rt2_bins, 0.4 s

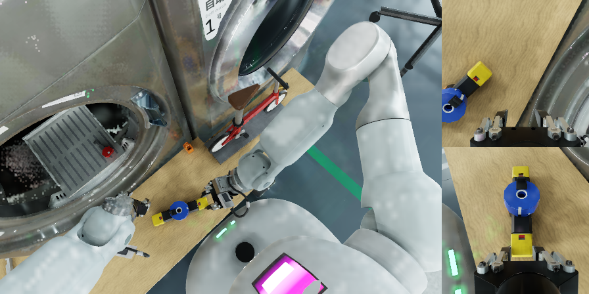R 312 -7 262, 18 48 -86, 94 -34 1, 37. L 450 142 353, 32 -13 -94, 85 47 22, 47. Camera 203 13 1180, 23 -20 -95, -66 -75 0

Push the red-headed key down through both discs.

0 128 128 128 128 128 128 201 147 123 143 108 113 178 132
